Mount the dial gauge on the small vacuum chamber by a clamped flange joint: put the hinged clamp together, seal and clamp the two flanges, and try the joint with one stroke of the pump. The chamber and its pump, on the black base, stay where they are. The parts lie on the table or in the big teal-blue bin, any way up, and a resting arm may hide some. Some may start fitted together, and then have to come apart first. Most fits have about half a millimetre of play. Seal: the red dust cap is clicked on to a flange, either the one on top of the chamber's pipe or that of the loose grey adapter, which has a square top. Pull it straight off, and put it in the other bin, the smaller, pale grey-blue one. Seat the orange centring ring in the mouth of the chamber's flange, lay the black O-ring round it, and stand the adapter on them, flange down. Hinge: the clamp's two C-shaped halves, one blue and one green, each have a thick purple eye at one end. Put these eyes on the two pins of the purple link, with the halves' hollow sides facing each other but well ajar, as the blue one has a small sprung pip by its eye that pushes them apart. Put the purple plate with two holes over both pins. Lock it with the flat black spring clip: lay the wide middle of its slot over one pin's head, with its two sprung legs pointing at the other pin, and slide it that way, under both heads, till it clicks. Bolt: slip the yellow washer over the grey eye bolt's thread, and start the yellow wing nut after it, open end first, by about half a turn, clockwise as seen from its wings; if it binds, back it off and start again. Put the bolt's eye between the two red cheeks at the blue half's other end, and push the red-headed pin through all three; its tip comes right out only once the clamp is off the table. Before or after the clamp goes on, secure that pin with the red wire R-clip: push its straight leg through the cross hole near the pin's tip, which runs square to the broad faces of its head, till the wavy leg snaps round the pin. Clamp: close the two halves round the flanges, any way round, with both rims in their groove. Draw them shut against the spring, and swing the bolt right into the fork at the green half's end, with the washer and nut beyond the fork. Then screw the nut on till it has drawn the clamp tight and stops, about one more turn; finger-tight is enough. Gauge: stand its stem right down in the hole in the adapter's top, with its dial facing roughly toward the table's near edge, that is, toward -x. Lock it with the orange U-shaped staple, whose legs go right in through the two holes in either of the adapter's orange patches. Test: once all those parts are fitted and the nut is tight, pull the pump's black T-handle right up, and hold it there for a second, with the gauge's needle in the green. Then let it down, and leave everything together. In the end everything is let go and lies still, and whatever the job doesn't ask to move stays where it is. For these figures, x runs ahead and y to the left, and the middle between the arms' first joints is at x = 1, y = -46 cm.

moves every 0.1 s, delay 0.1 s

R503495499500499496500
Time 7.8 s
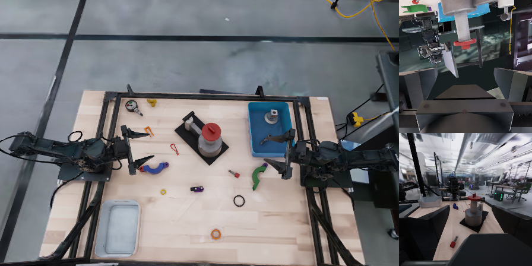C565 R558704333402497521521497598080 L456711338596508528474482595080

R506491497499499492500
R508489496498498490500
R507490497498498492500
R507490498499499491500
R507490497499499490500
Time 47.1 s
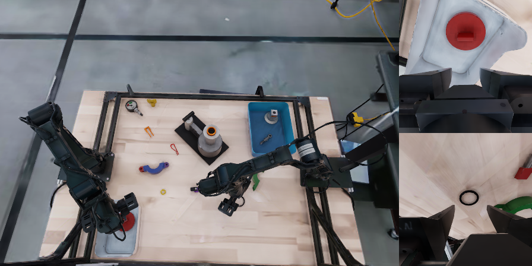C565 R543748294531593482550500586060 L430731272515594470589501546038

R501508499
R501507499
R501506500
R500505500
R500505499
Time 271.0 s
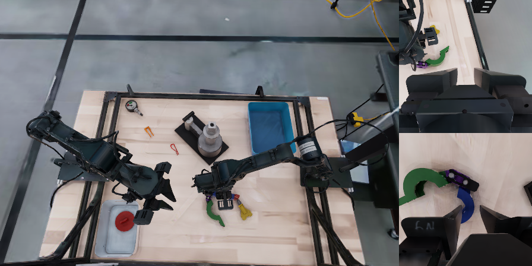C565 R524751305501600500489500599032 L482685279561572467475478406022

R500505500500500501500
R501505500
R500504500
R500504500
R500505499
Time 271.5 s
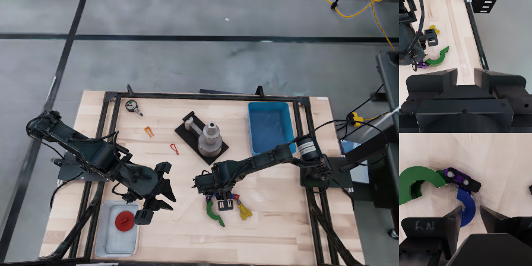C565 R524753305501600500489500599032 L482685279561572467475478406022

R500505500
R500505500
R500505500
R500504500
R501502500
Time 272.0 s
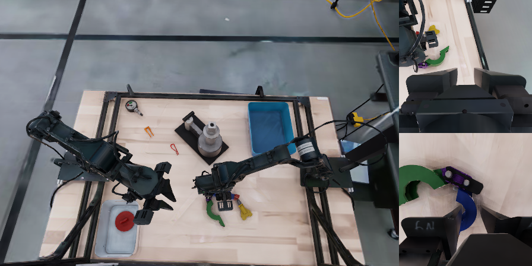C565 R524756305501600500489500599032 L482685279561572467475478406022

hold
hold
hold
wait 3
R500500500500500500468 L500499500500500500524
R500500500500500500468 L500500500500500500524
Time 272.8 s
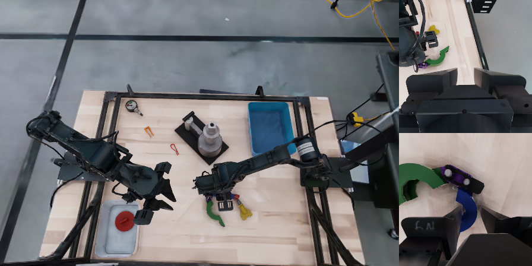C565 R525756305501600500489500599026 L482685279561572467475478406026

R499500501500500501481 L500500500500500500515
R500500500500500500482
R500499500500500500482
R499500500500500500482
hold
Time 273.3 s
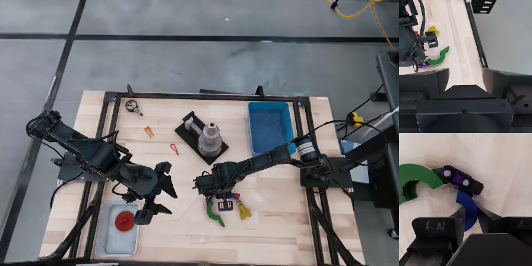C565 R525756305501600500489500599019 L482685279561572467475478406046

R500494500
R500488500
R500486500
R500486500 L503504503498500498500
R501487500 L505508507495500497500
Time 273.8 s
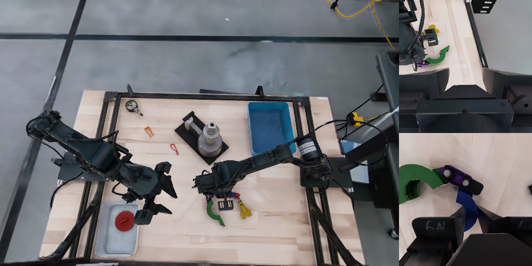C565 R525752305501600500489500599019 L482685279562571467475478406046

R500487500 L507511509494500496500
R500487500 L506510508494500496500
R500487500 L506510508494500496500
R500490500 L505507506496501497500
R501491499500503500490 L505507507496501497500
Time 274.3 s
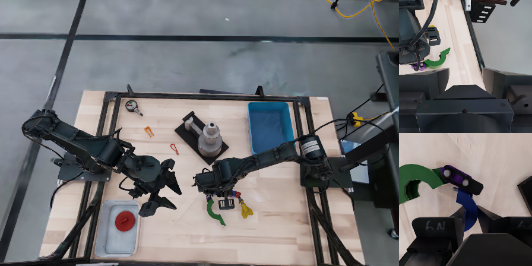C565 R525746305501600500489500599019 L486690284566563460474469409046

R502491499500506500490 L505508507495500496500
R503490499500507500490 L507510509494500495500
R502491499500507500490 L507510508494500496500
R503490499500507500490 L506509508494500496500
R502492499499505501490 L504507506495500497500
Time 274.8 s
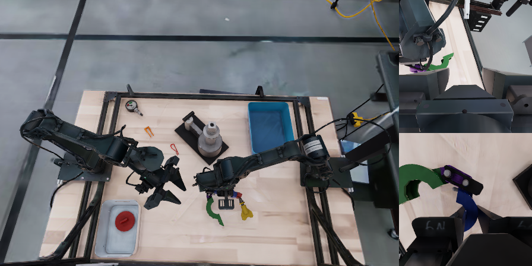C565 R526741304501600500499500600019 L489695288570554454472462412046

R502494499500505501490 L505507506495501497500
R502495500500506500490 L506507508495500496500
R503494500500507499490 L506509509494500496500
R503494499500507500490 L506510509494500496500
R502493499500507501490 L506510508494501496500
